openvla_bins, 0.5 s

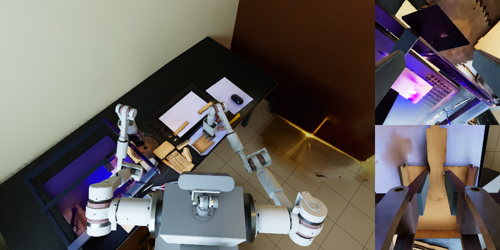R 138 87 1508, 2 52 85, 69 61 -39, 20. L -321 88 1376, 2 53 85, 100 2 -4, 78. Camera 1361, -1 -52 -85

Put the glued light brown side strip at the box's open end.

130 128 131 129 128 128 105 128 128 128 128 128 128 255
